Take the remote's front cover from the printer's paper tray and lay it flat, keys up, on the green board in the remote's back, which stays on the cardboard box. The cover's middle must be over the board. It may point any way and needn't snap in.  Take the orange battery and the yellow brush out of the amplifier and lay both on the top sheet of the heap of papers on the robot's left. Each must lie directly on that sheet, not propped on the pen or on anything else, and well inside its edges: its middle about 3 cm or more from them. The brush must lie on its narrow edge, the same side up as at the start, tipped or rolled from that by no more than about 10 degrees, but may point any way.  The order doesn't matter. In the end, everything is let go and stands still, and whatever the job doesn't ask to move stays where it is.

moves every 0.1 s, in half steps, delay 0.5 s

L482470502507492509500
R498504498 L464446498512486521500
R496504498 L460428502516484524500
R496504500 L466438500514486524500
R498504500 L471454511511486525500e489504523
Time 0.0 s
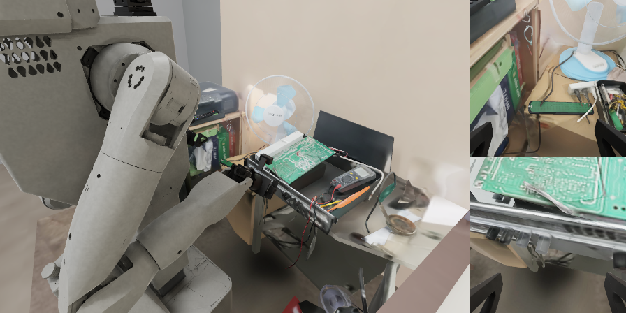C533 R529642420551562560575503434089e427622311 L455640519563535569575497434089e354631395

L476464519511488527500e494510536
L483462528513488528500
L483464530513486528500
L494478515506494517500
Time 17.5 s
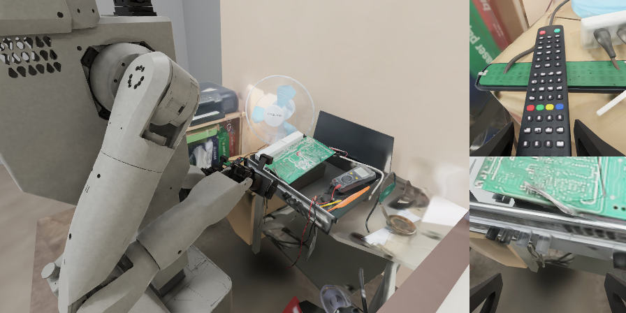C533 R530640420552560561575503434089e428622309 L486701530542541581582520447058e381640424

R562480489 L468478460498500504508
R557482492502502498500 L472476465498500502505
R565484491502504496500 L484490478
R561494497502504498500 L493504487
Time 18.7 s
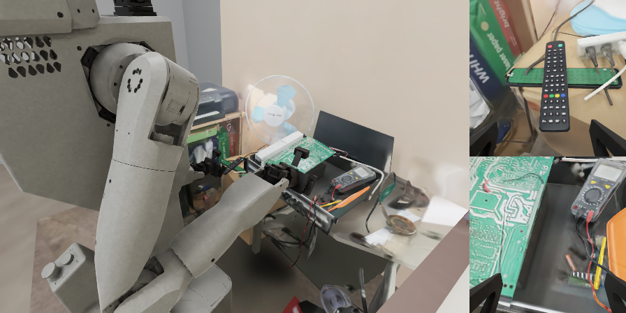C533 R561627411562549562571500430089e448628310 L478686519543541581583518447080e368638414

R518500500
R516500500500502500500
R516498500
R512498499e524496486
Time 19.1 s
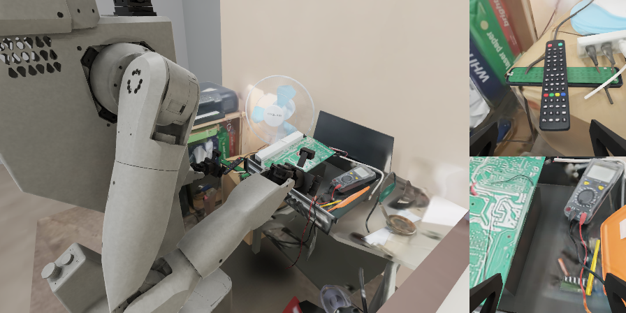C533 R566627411562549561570500429089e452628309 L478686519543541581583518447080e368638414

R508498499e522494484
R504500498
hold
hold
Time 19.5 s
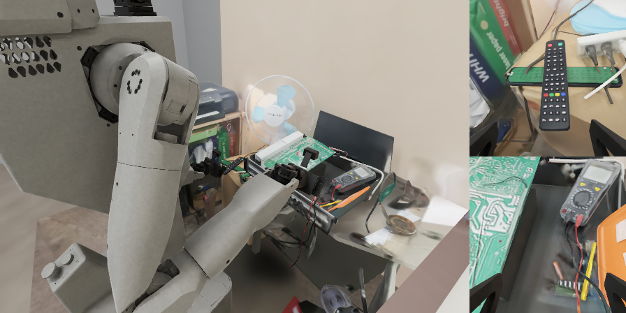C533 R568627411563549560570499428089e455628308 L478686518543541581583518447080e368638414

hold
R516520498492510503482
R534538498483520506482
R546542503481524508474
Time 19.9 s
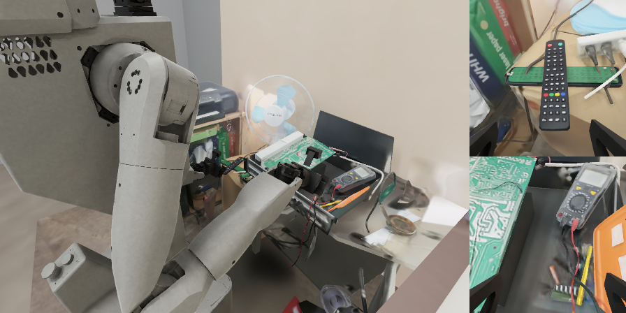C533 R570626410563549560569499428089e458628307 L478686518543541581583518447080e368638414

R549530509483524506485e537528564
R546528505485524506475e543520545
R536526506487518505484
R532520501488514503491
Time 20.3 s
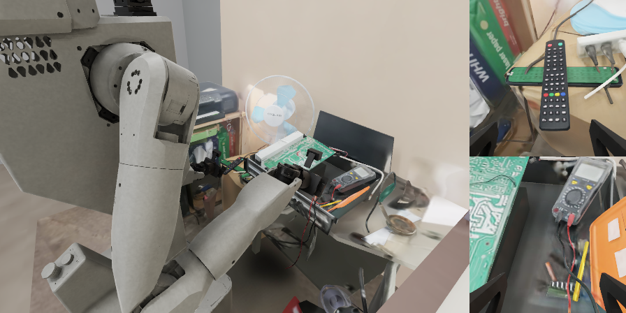C533 R573633409566556550563495422066e460630312 L478686518543541581583518447080e368638414

R520508502494506501500e555488474
R518504500494504501484
R518508498492506501484
R518508502494506501491
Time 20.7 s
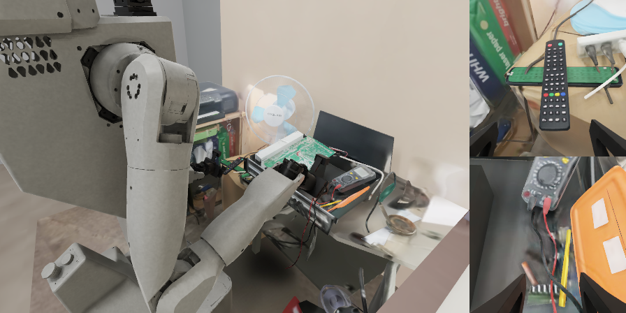C533 R580639409570563534550490414037e465633319 L478686518543541581583518447080e368638414

R511510507496504502500
R516506500496506500500
R514506500496506502500e528496499
R512506501496506502500e530496499
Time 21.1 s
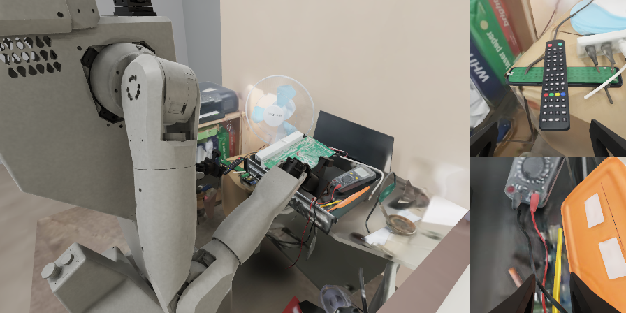C533 R584641408571565526545485412020e473632317 L478686518543541581583518447080e368638414

R512502503
R510496499
R504496500
R502496500
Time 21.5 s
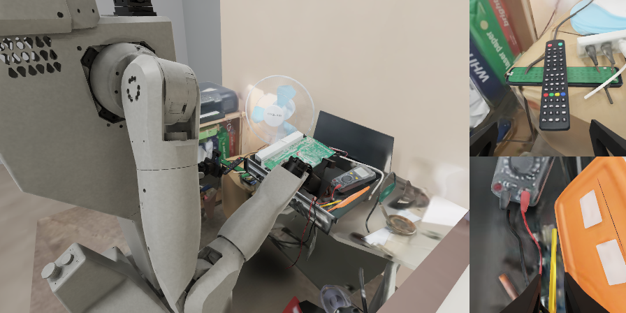C533 R586644408571567521542484411020e476632319 L478687518543541581583518447080e368638414

hold
R502496500
hold
R506514501497502506500
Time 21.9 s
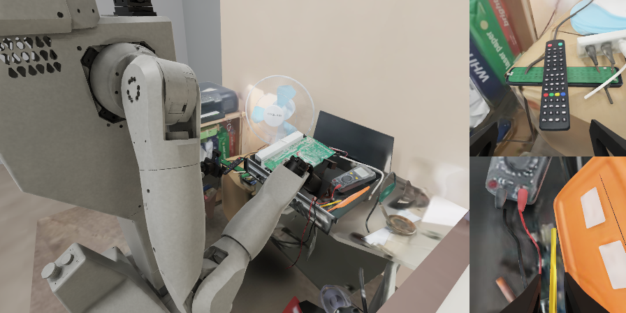C533 R586645409571568520542482411020e480632318 L478687518543541581583518447080e368638414

R510530501495502510500
R510522501497500508500
R510518499495500506500
R508522499495502506500e527492493
R508522503497500506500
R506514501
R504510500498500504500
R504512500497500506500e521494496
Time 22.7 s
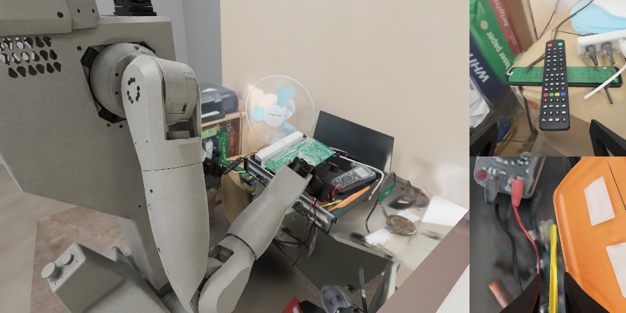C533 R588649408568572517541483410020e483631319 L478687518543541581583518447080e368638414

R506514501
R508508499498500502500
R504510498498502504500
R504512502
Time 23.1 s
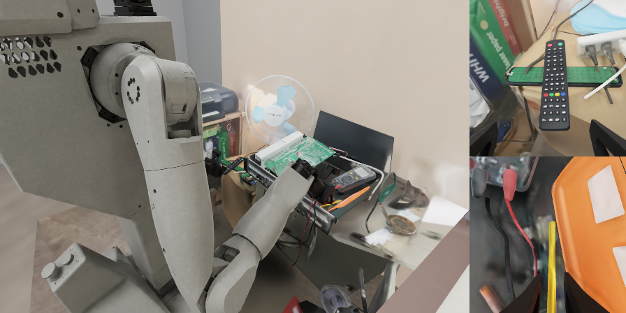C533 R589653409565575515541483410020e487630318 L478687518543541581583518447080e368638414

R502508504500500502495e517494494
R500504502500498502495e513494491
R502500498498498500491
R502498496498500500492
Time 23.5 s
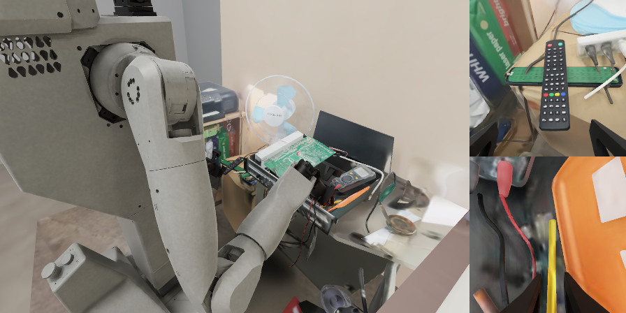C533 R591655408564576513540482410020e489629317 L478687518543541581583518447080e368638414

R500500500500500500493
R498502502500500500495
R498502500500500500495
R500502500500500500495
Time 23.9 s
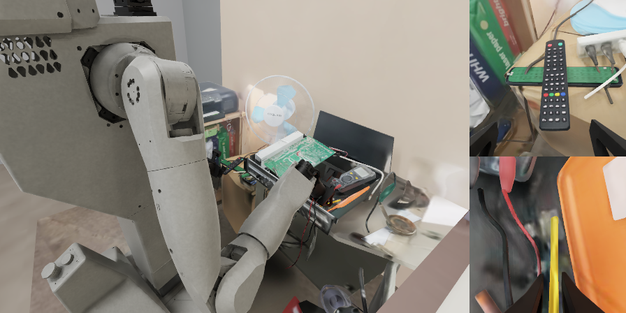C533 R590656409562577514541483411013e490629317 L478687518543541581583518447080e368638414

R500500500500500500505
hold
hold
hold
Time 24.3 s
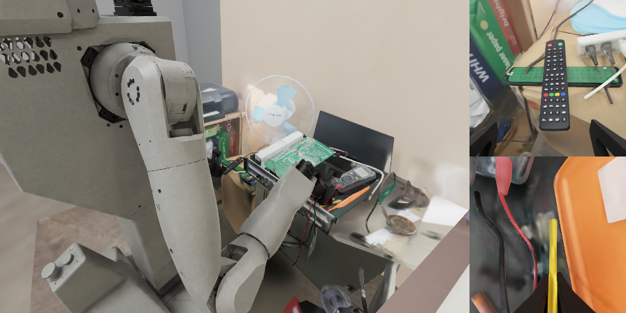C533 R590656409562577513541482411008e490629317 L478687518543541581583518447080e368638414

R498488502502498496500
R500472500503498494500
R500456500506502485500
R500446500511504477500
R476436516517494478500e493482457
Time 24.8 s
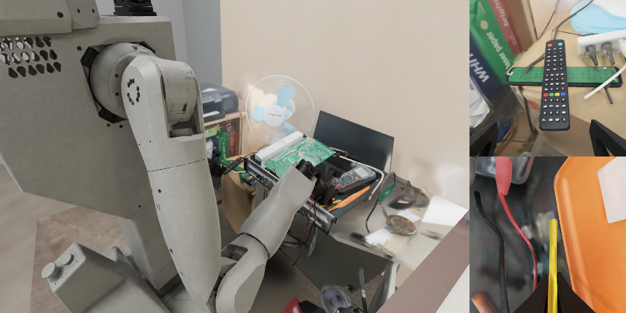C533 R590656409563577513541482411008e490629317 L478687518543541581583518447080e368638414

R456426531520484480500
R445420544522476482500
R442424548522476486500
R438428550521474488500
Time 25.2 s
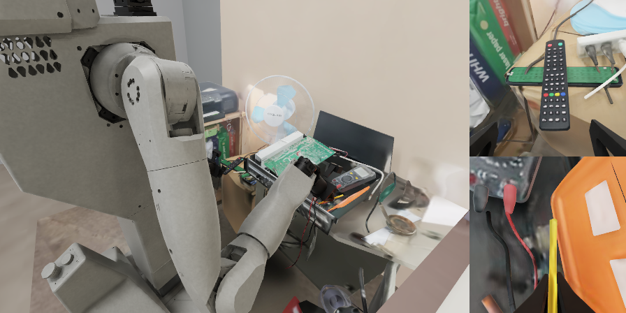C533 R591647410570569516538483409008e490628314 L478687518543541581583518447080e368638414

R438428552521474488500
R441444546515476490500
R445458542511478493500
R448468539509480495500
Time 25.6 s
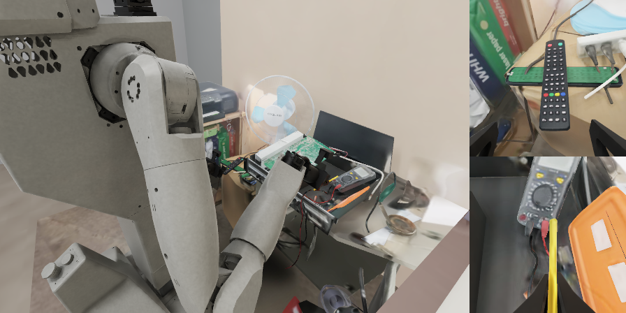C533 R581630419574555539550493414008e490624306 L478687518543541581583518447080e368638414

R445478540504480496500
R441484542502480498500
R441488544502480498500
R445484544502480498500
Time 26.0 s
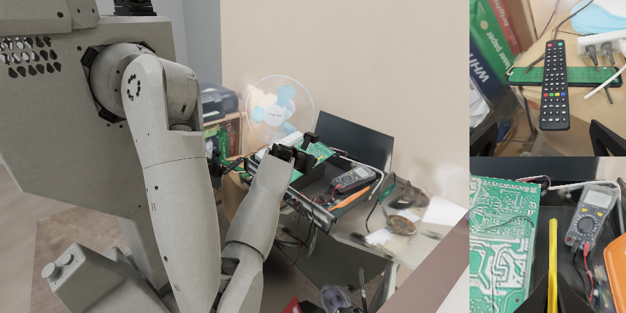C533 R569619429569545556563499423008e491621302 L478687518543541581583518447080e368638414

R445484546502480498500e534492506
R447484544502480498500e536492506
R447484544500480498500
R445484544500480498500
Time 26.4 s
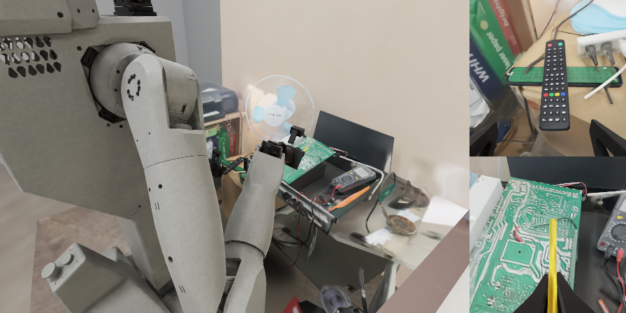C533 R557617437561544566573500432008e494620301 L478687518543541581583518447080e368638414

R443484546502480498500
R445484544502480498500
R445486544502480498500e536498522
R447484544502480498500e540498524
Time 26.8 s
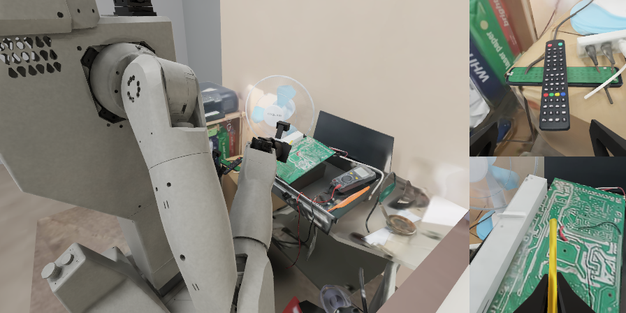C533 R547616445553543573581500441008e498619302 L478687518543541581583518447080e368638414

R447482544502480496500
R447482546502480498500
R445484546502480498500
R443486544500482498500
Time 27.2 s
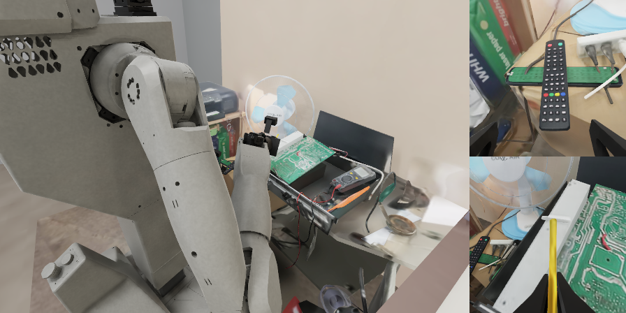C533 R533614455541542581589500454008e503620307 L478687518543541581583518447080e368638414

R441488542500482498500e532504542
R439488542500482500500e534500540
R442490536498484500500
R444492532498484498500
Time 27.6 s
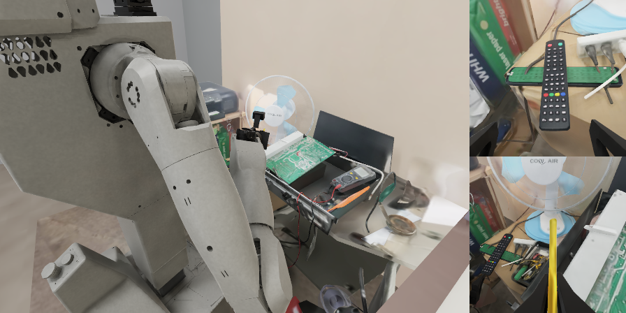C533 R524612462531541586594500466008e508620312 L478687518543541581583518447080e368638414

R438496531498484500500
R430500531496484500500
R432500529494486499500e523502549
R432498529496486500500e531498550
